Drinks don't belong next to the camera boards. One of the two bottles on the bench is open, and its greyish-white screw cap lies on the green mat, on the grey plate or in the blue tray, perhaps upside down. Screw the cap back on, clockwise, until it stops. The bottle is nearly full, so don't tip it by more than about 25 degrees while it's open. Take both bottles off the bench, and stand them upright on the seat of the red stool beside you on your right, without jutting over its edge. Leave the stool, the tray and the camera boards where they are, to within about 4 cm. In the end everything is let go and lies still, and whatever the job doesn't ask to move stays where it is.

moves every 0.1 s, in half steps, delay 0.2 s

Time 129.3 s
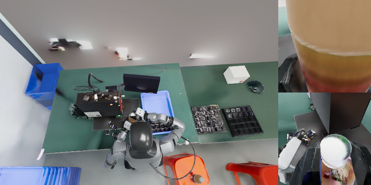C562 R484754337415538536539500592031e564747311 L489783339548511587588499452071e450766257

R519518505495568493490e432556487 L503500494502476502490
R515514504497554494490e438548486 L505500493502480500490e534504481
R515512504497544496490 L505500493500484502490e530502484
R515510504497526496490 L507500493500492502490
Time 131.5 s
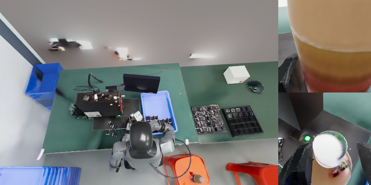C562 R487759339445544571579498562050e551758309 L489784338530511595595501469071e457767252

R498494500
R494492499498482500500 L502500500500508500490
R492492497495466497500 L502500500500516500490
R491496493492438489500 L502502498500526498490
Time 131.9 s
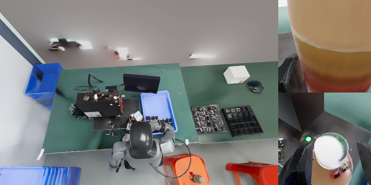C562 R486757338442543569576500564051e553755310 L489784338531511594595501469071e456767253

R490502489488420486500 L500502500500532498490
R494502489488408484500 L500502500500536498490
R495502491490406483500 L500502502498538498490
R506504503495410478500 L498502502498536498490
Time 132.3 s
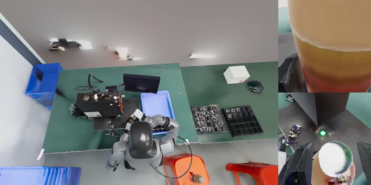C562 R484757335421551534539500592051e559745315 L491784337549511586587501450071e451766255

R506506499497410478500 L498502500498538498490
R510510503501410478500 L496502501498536498490
R512510500505408479500 L498502500498538498490
R513512506508426483500 L496502501498530498490
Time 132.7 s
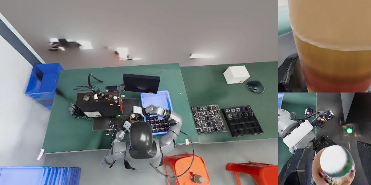C562 R484756333422560485482502598051e559734321 L492784336569511572572501431071e445765261

R513508506506442487500 L494502501498524498490
R512504511505470493500 L492502503498512500490
R508498513504490497500 L491502505
R504494512 L491502505
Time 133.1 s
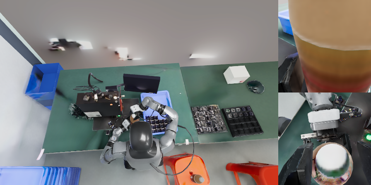C562 R485758332438566457445502583051e553729325 L492783336580511560560500420071e442764265

R502492512 L491502505e506504499
R500492512 L491502505e506504497
R499492510 L489502508
R499494508 L491502507
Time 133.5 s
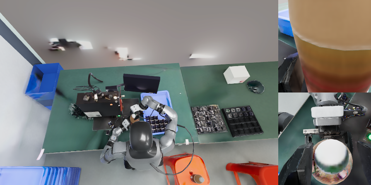C562 R485758333439567457444503583051e552729325 L493783335580511559559499419071e442764265

R499494504 L491502507
R499496504 L491502507
L493502505
L493500505
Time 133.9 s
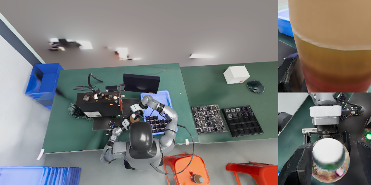C562 R485758333439567458445502583051e552728325 L493783335581511558558499419071e443765265

L495502505
L495502505
L495500505
L497500505
L496500503
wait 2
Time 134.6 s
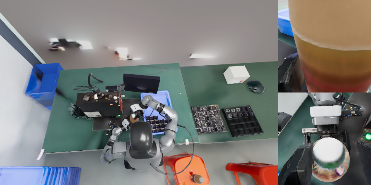C562 R485758333438567458445502584051e552728325 L492783336581511558559499419071e443765265

hold
hold
R505498495
R511494490
R509494489500498500460
